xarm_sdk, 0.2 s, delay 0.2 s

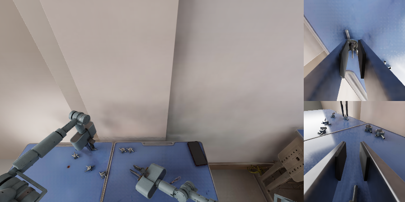R 434 110 35, 53 76 -38, 82 -58 0, 23. L 581 407 24, 0 0 -100, -93 37 0, 16. Base. Camera 72 1 872, 75 1 -66, 0 -100 -1
right.set_servo_cartesian([434.2, 109.9, 34.5, -179.7, -67.7, 54.4])
right.set_gripper_position(221)
left.set_servo_cartesian([580.9, 407.4, 24.3, -179.9, 0.1, -111.8])
left.set_gripper_position(154)
base.move(0.0, 0.0, 0.0)

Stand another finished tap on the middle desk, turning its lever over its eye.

right.set_servo_cartesian([434.2, 109.9, 34.5, -179.6, -67.7, 54.3])
right.set_gripper_position(213)
left.set_servo_cartesian([580.9, 407.4, 23.5, -179.9, 0.1, -111.7])
left.set_gripper_position(0)
